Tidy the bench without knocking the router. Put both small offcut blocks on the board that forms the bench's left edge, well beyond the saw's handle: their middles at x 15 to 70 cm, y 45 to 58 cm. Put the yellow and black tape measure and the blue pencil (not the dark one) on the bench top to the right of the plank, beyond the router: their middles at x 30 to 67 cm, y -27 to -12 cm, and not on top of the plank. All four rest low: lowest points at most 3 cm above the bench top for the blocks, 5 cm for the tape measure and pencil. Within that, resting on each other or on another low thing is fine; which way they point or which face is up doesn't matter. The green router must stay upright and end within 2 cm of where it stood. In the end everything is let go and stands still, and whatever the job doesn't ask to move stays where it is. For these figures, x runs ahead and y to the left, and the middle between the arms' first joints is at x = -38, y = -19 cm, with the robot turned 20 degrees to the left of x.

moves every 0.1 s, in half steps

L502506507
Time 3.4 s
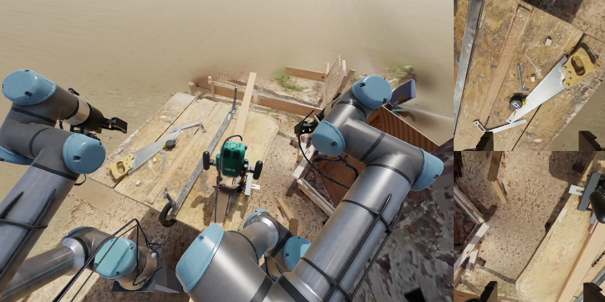C549 R583624380499589545400500498087 L401622378500587549400502498088

L505524529494498500500
L510552560487498500500
L516590595479496502500
L518630628472494502500
L517672652466494502500
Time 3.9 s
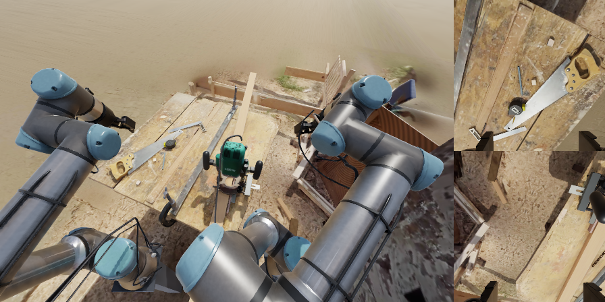C549 R583624380499589545400500498087 L403631388499591542400501497088

L512716666462492501500
L507678630468494500500
L500708626467492498500
L490734617465492497500
L491692589471494497500
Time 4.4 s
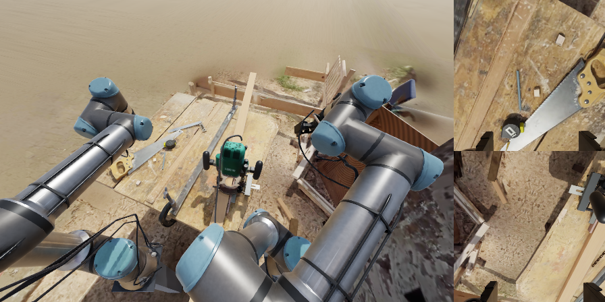C549 R583624380499589545400500498087 L404661409498597525400500493088

L484722583469492499500
L478738571467492498500
L473758559465490497500
L478704541474492496500
L476694528476492497500
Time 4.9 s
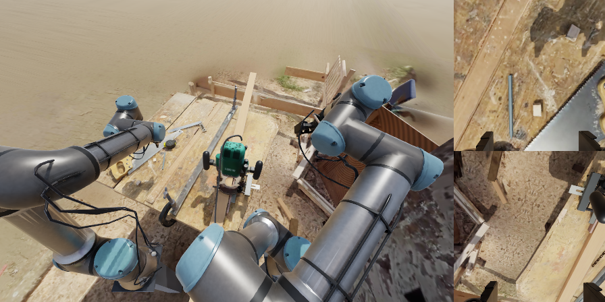C549 R583624380499589545400500498087 L401696419499600509401500489088

L480666517480494496500
L482634509484496497500
L488594505488496498500
L492558504492498499500
L495530503
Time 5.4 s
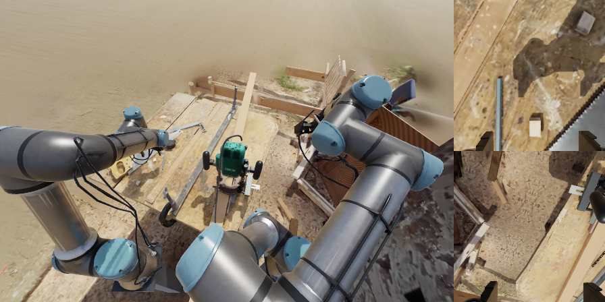C549 R583624380499589545400500498087 L399714421500600501401500486088

L497514501
L497506501
hold
hold
hold
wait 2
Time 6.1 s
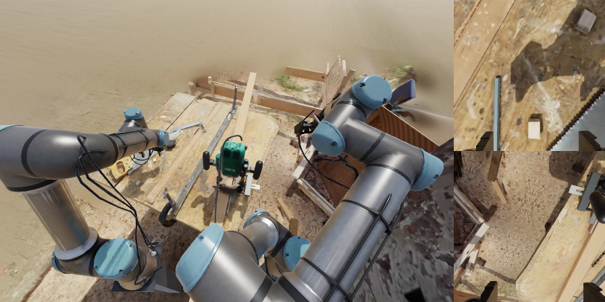C549 R583624380499589545400500498087 L398715421500600500401500486088

L501508504500500500460
L499516508501500498460
L499524510501500498460
L498528512
L498532512502500501460
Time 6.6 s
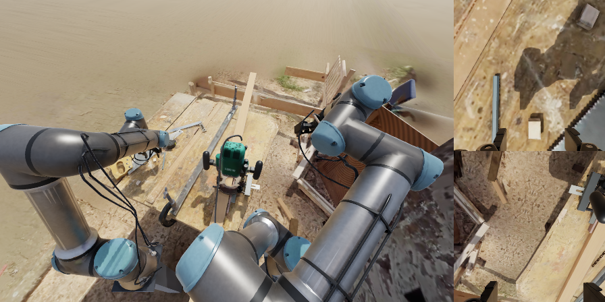C549 R583624380499589545400500498087 L398718422500600500401500486056

L499534510502500501470
L500536506500500500485
L499538502500500500487
L500538500500500500492
L501538498
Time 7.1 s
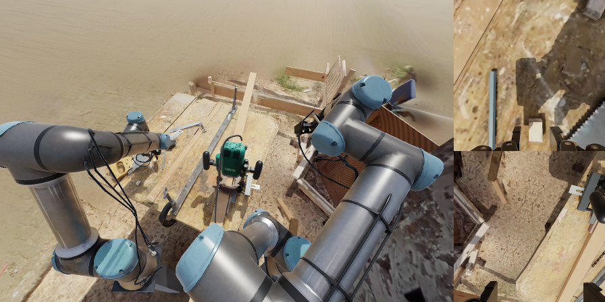C549 R583624380499589545400500498087 L398723423500600500401500486034

L501532498
L501526498
L501518498
L501514498
L501508498500500500466
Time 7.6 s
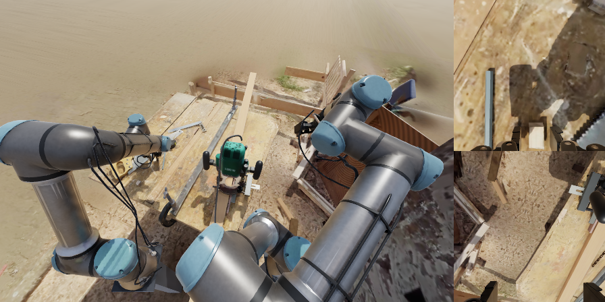C549 R583624380499589545400500498087 L398726423500600501401500486034

L501504498500500500466
L501500498500500500466
hold
L501498498500500500475
L501496498500500500485
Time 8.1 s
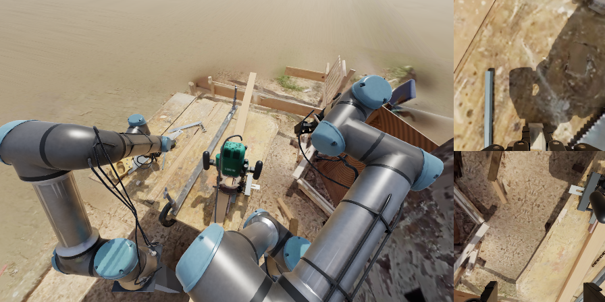C549 R583624380499589545400500498087 L398726423500600500401500486015

L501484498500500500485
L501472498500500500485
L500462500
L499454502
L501450504
L501448503
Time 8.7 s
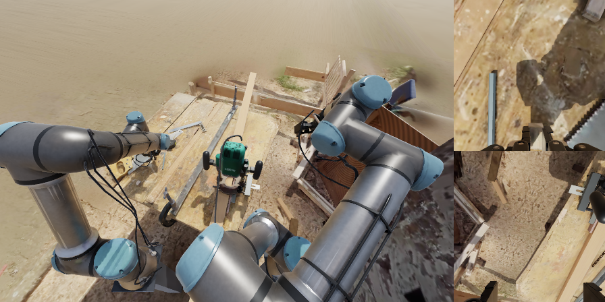C549 R583624380499589545400500498087 L398721422500600500401500486015

L501448503
L501452503
L501464503
L501476503
L501486503
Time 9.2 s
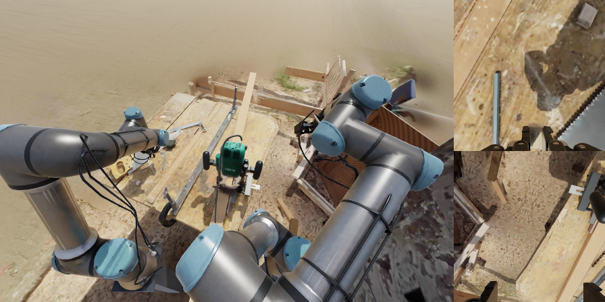C549 R583624380499589545400500498087 L398716422500600500401500486015

L501492503
L501494503
hold
hold
hold
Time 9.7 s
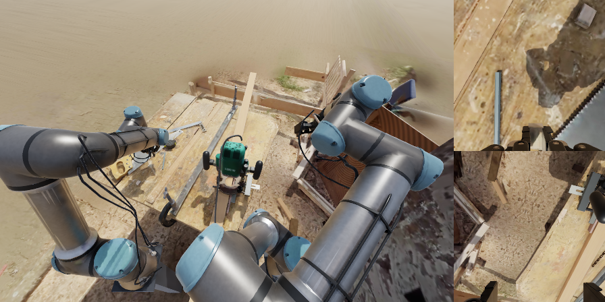C549 R583624380499589545400500498087 L398714423500600501401500486015

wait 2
L498502508
L497500530500502500490
L493498563500504500490
L485498600497508501490
L477496638497510501490
L470498669497512501490
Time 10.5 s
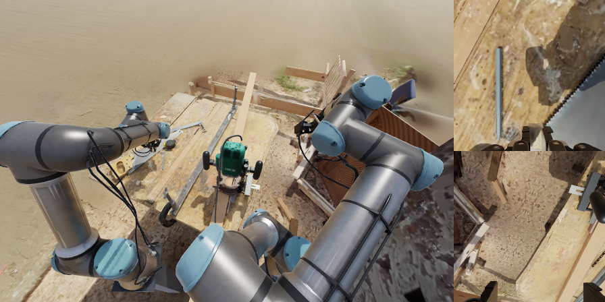C549 R583624380499589545400500498087 L397714434500600501401500489015

L462502692500514500490
L454508704500516500490
L447514708500518500490
L440522703500518500490
L436528689498518499490
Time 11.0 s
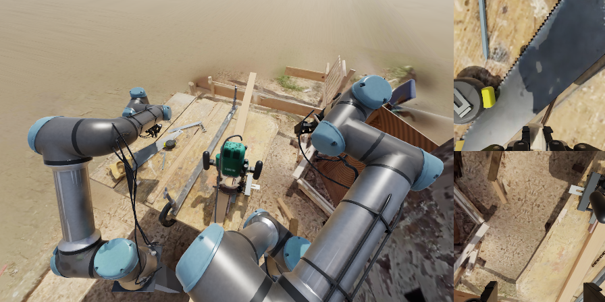C549 R583624380499589545400500498087 L391714464500600501400500497015

L433534672498518499490
L434536649498516499490
L440536624498514499490
L449534595500512500490
L460528565500508500490
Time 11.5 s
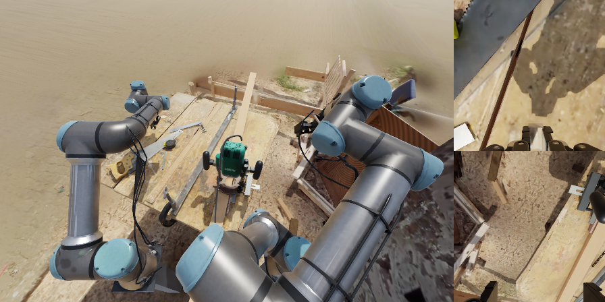C549 R583624380499589545400500498087 L382718486500600501400500505015

L473522540
L483514522
L489510509
L492508504
L496506501
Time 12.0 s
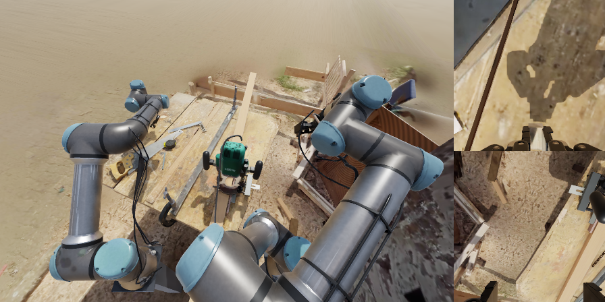C549 R583624380499589545400500498087 L380720490500600501400500507015

L496506499
L496506499
L497504497
hold
hold
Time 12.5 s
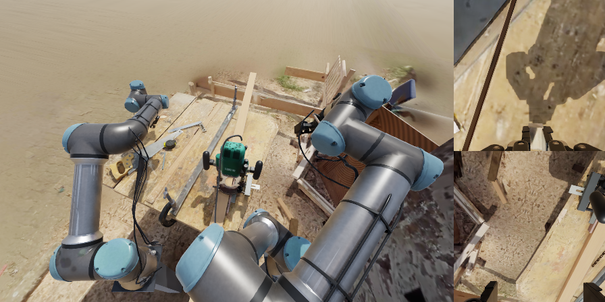C549 R583624380499589545400500498087 L379721490500600500400500507015

hold
hold
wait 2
L501506503
L501516503
L501524503
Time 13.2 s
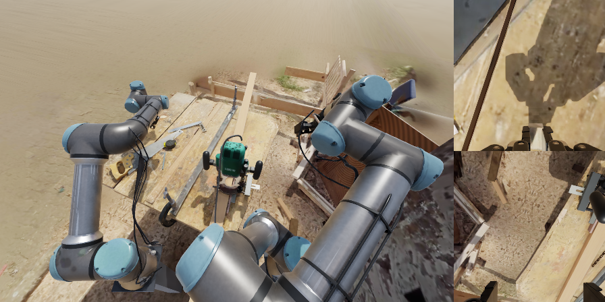C549 R583624380499589545400500498087 L379721490500600501400500507015

L501530503
L502532501
L500528500
L500522500
L500516500
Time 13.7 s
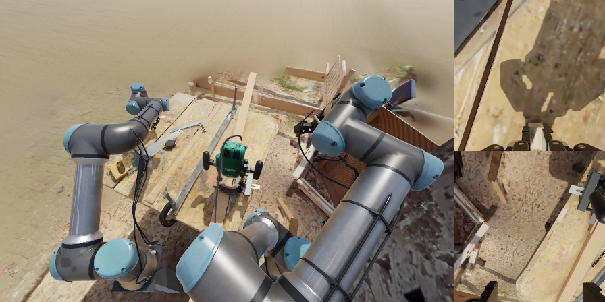C549 R583624380499589545400500498087 L379725490500600501400500507015

L500510500497500501522
L500506500497500501522
L502502501500500500522
L502498501500500500522
L502484501500500500520
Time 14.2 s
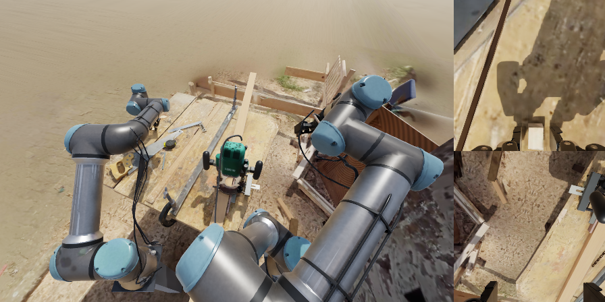C549 R583624380499589545400500498087 L379726490500600500400500507035

L502472501500500500505
L502460501
L504450501
L503442503
L503442503
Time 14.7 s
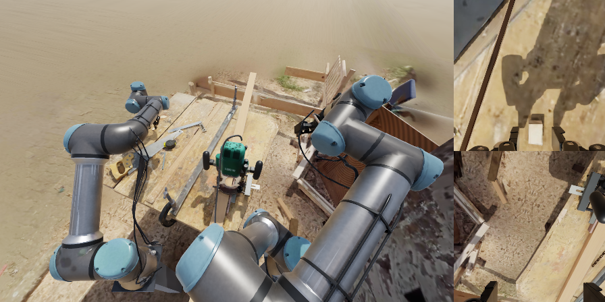C549 R583624380499589545400500498087 L379722490500600499400500507038

L501454503
L501464503
L501476503
L501482503
L501486503
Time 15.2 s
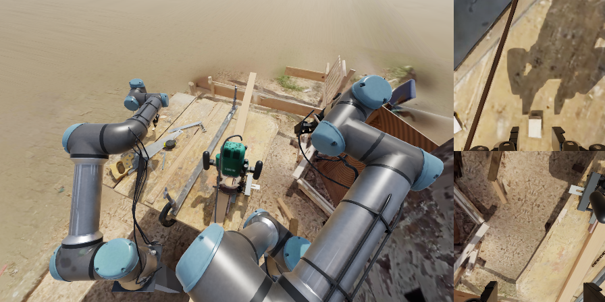C549 R583624380499589545400500498087 L379719490500600499400500507038

L501488503
L502488501
L502492501
L502494501
hold
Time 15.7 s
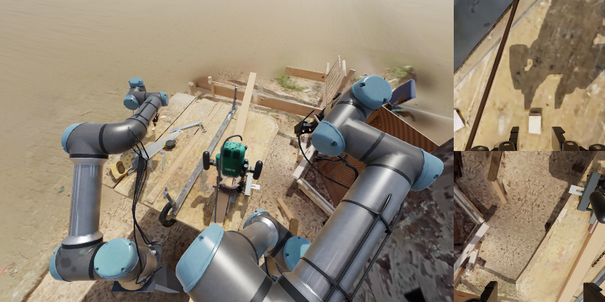C549 R583624380499589545400500498087 L379717490500600500400500507038

hold
L501504498
L501504498
L501504498
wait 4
L499500497
L502496488
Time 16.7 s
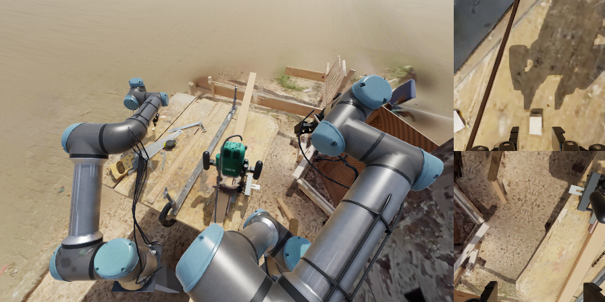C549 R583624380499589545400500498087 L379717490500600500400500507038

L502490473500502500500
L504480453500504500500
L507472431500506500500
L511468407500508500500
L512464382500510500500
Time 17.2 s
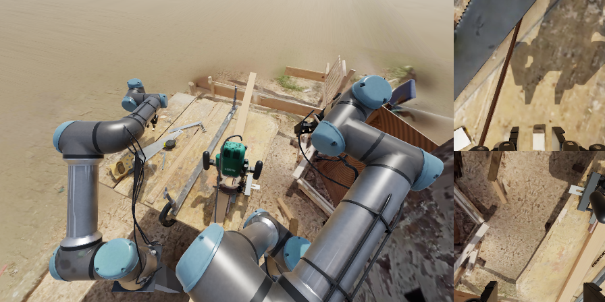C549 R583624380499589545400500498087 L380714482500600500400500509038

L514464357500512500500
L515466333500512500500
L516470310500512500500
L517478289502512501500
L516486270502514501500
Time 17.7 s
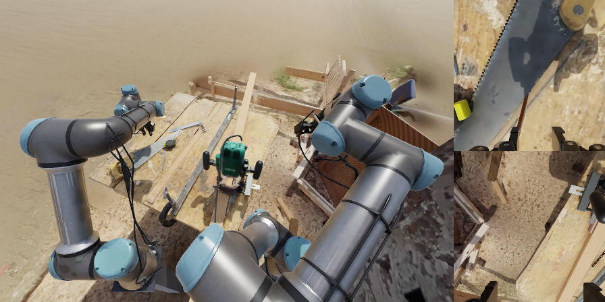C549 R583624380499589545400500498087 L383710457500600500401500515038

L514494257500514500500
L511504247500514500500
L510512245500514500500
L509522247500512500500
L509528255500512500500
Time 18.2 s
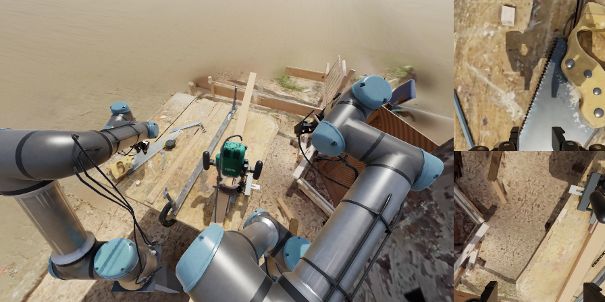C549 R583624380499589545400500498087 L384710420500600500402500522038

L506532269500510500500
L505534292500510500500
L503534318500508500500
L503530352500508500500
L501524391
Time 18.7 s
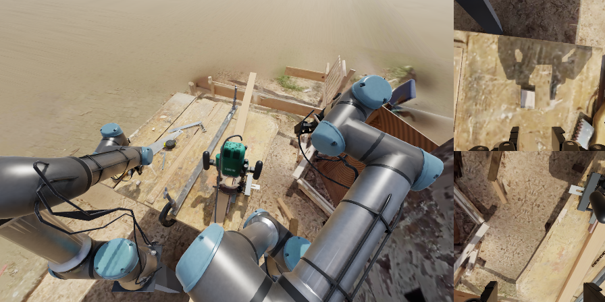C549 R583624380499589545400500498087 L385715390500600500404500526038

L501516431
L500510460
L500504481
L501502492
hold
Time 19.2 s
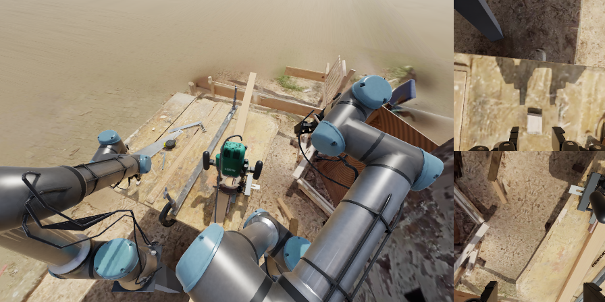C549 R583624380499589545400500498087 L385716383500600500404500528038

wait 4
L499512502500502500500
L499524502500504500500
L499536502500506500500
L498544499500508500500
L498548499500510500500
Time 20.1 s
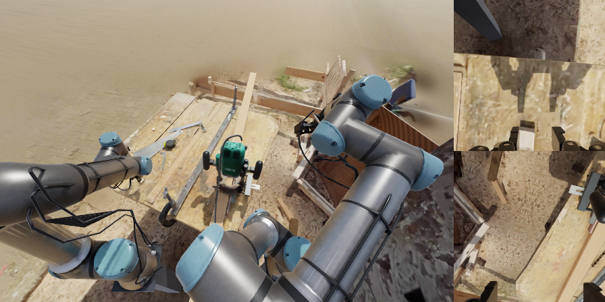C549 R583624380499589545400500498087 L385720384500600500405500530038

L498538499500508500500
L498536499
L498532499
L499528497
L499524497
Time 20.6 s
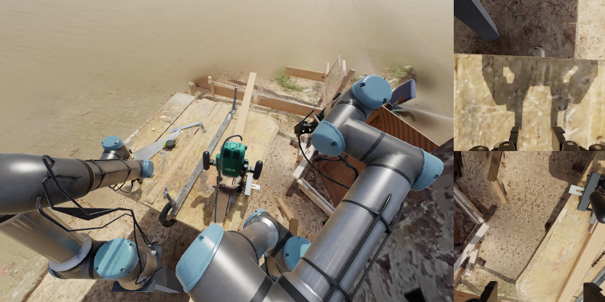C549 R583624380499589545400500498087 L385725384500600501406500533038

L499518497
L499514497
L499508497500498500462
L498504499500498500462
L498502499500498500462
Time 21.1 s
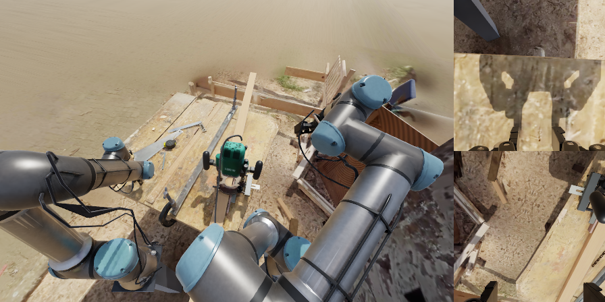C549 R583624380499589545400500498087 L385726384500600501406500533033

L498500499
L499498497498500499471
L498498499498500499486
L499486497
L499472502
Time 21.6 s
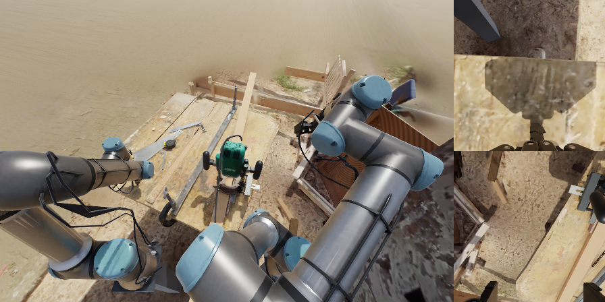C549 R583624380499589545400500498087 L385726383500600500405500532000

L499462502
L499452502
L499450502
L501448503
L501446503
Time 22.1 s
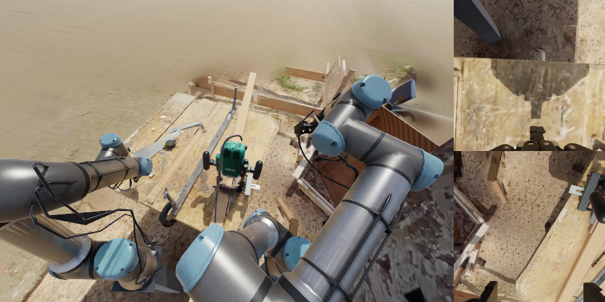C549 R583624380499589545400500498087 L385720383500600499405500532000

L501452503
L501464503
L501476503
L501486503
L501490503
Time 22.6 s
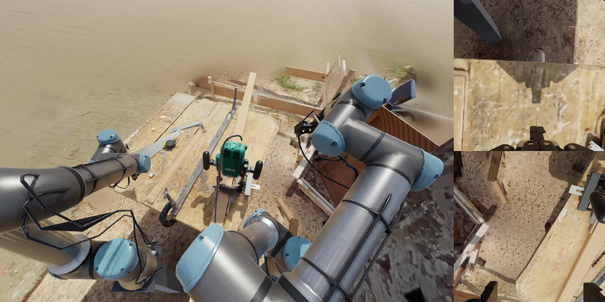C549 R583624380499589545400500498087 L385715383500600500405500532000

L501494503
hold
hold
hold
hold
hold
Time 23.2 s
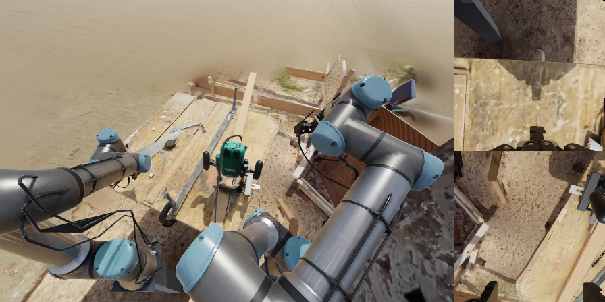C549 R583624380499589545400500498087 L385714384500600500405500533000

L508504509500502500538
L516504516500504500538
L524506522500506500538
L531504529500506500538
L535504530500506500529
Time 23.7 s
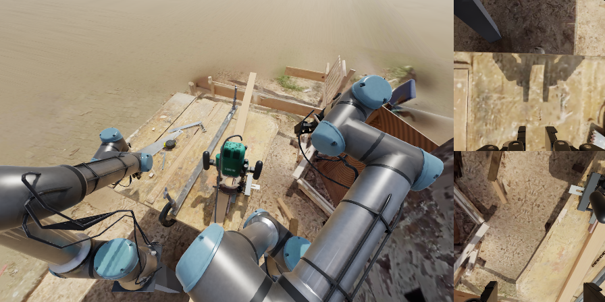C549 R583624380499589545400500498087 L388715386500600500406500535031

L535504530500506500514
L533504527500506500500
L529504526
L526504523500506500500
L523504520
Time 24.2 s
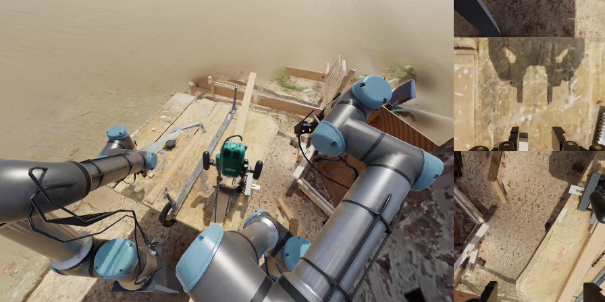C549 R583624380499589545400500498087 L393715390500600500407500537038

L521504519
L520502517
L518502516500504500500
L517502514
L515502513
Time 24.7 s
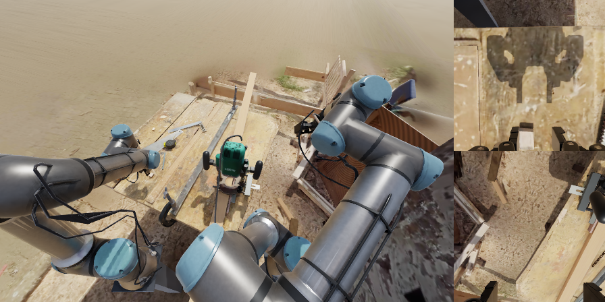C549 R583624380499589545400500498087 L396716393500600500408500539038

L513502512
L513502511
L512502510500502500500
L510502509
L510502509
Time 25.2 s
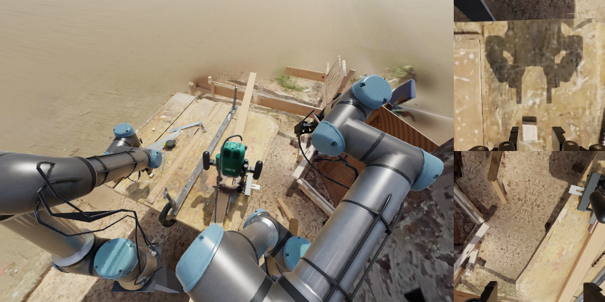C549 R583624380499589545400500498087 L397716394500600500408500540038

L508502507
L506502506
L506502506500502500500
L506502506
L506502506
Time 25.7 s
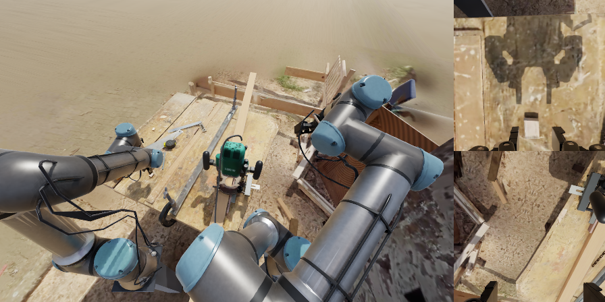C549 R583624380499589545400500498087 L399716395500600500409500541038

L506502506
L506500506
L507500504
L507500504500502500500
L505502504
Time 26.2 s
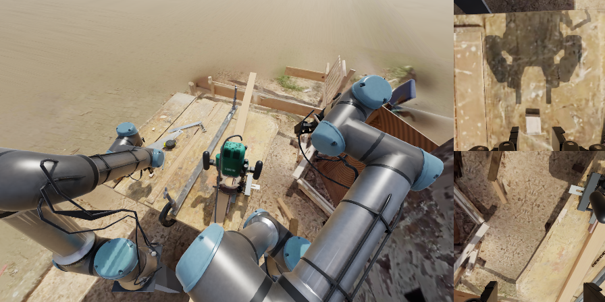C549 R583624380499589545400500498087 L400716396500600501409500542038

L505502504
L503502503
hold
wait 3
L500512500499498502500
L499524497500496500500
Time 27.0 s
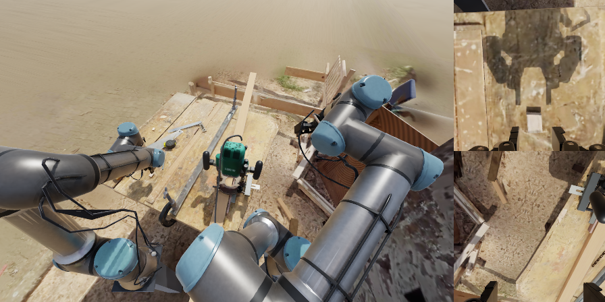C549 R583624380499589545400500498087 L400716397500600501409500542038

L499536497500492500500
L496544492498492499500
L496548492498490499500
L496538492498492499500
L495536494500494500500
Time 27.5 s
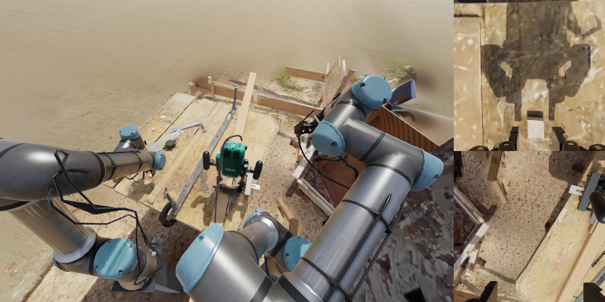C549 R583624380499589545400500498087 L400722397501600500408500539038

L495532494
L497528495
L497524495
L497518495
L497512495
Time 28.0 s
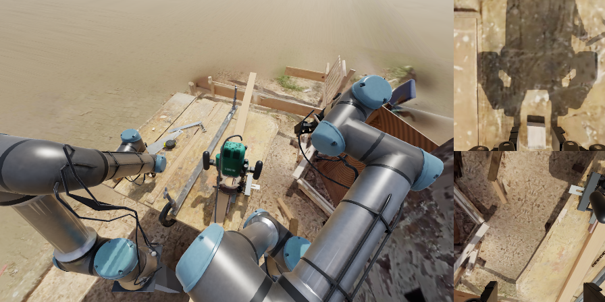C549 R583624380499589545400500498087 L400726396501600501407500538038

L497508495499500502462
L497504497499500502462
L497500497497500501462
hold
L499498497498500499471
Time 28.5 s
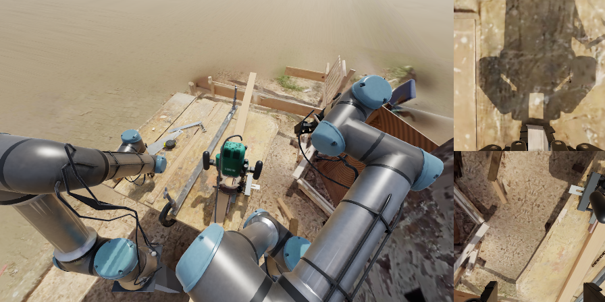C549 R583624380499589545400500498087 L400727396500600500407500538019

L500496500500500500481
L500484500500500500481
L500472500500500500481
L500460500
L499452502
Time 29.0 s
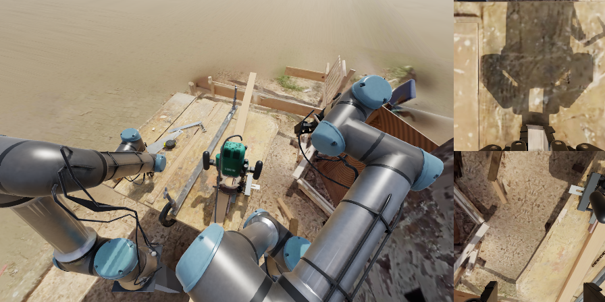C549 R583624380499589545400500498087 L400724396500600500407500538019

L499450502
L499448502
L499448502
L499454502
L499466502
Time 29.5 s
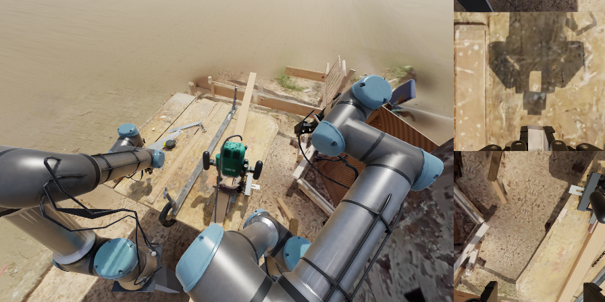C549 R583624380499589545400500498087 L400717396500600500407500538019

L500476500
L500486500
L500492500
L499494502
L499496502
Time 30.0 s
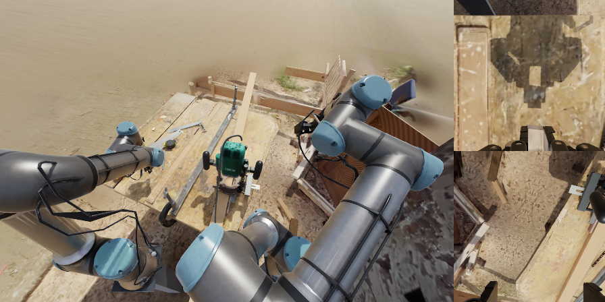C549 R583624380499589545400500498087 L400715396500600500407500538019

hold
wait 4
L499500508
L498496533500496500490
L495492570500494500490
L490488612500490500490
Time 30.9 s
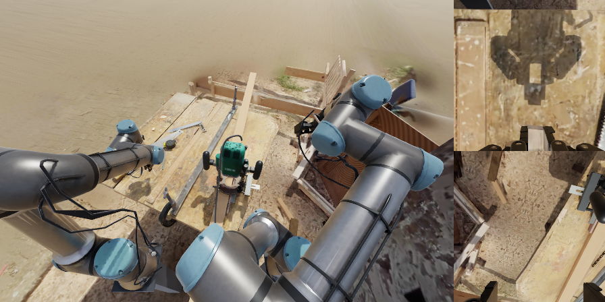C549 R583624380499589545400500498087 L399714400500600500407500537019

L480486655500488500490
L470486694500484500490
L459492722500482500490
L447500739500480500490
L434510748498478499490
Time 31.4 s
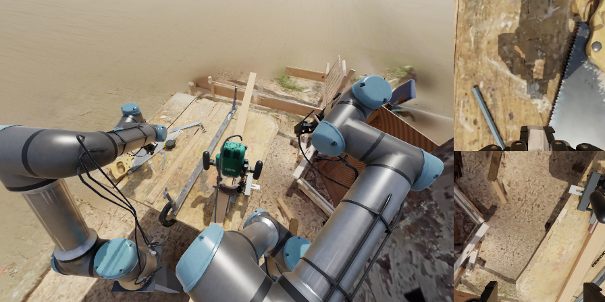C549 R583624380499589545400500498087 L395712429500600501404500529019

L423522744498478499490
L416532731498478499490
L412542711500480500490
L412548686500482500490
L417548654500484500490
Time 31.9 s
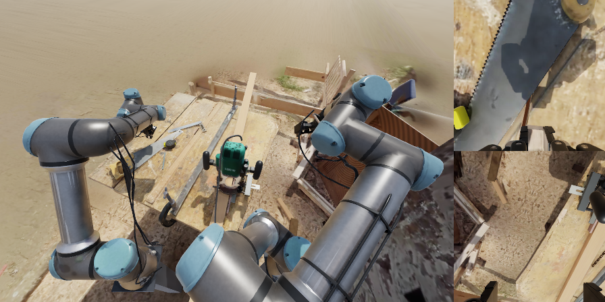C549 R583624380499589545400500498087 L382715463500600501402500519019

L430546622500486500490
L446538586498490499490
L464528554498492499490
L480518529
L491512514
